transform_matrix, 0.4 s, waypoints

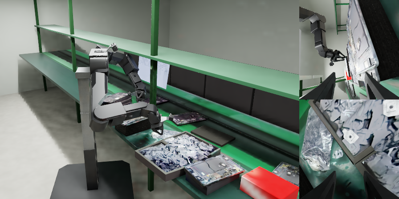R 355 -348 118, 38 27 -89, -16 -92 -35, 43. L 264 116 151, -27 -94 -22, 11 20 -97, 43. Camera 95 -1756 842, 13 93 -34, 99 -13 0
right matrix: 0.911 -0.164 0.379 0.355 -0.277 -0.924 0.265 -0.348 0.307 -0.346 -0.886 0.118; gripper: 0.043
left matrix: -0.956 0.114 -0.269 0.264 0.287 0.195 -0.938 0.116 -0.054 -0.974 -0.220 0.151; gripper: 0.043

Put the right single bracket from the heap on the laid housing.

right matrix: 0.935 -0.137 0.328 0.455 -0.136 -0.990 -0.026 -0.423 0.329 -0.020 -0.944 0.092; gripper: 0.044
left matrix: -0.956 0.115 -0.269 0.264 0.287 0.195 -0.938 0.116 -0.055 -0.974 -0.220 0.151; gripper: 0.044
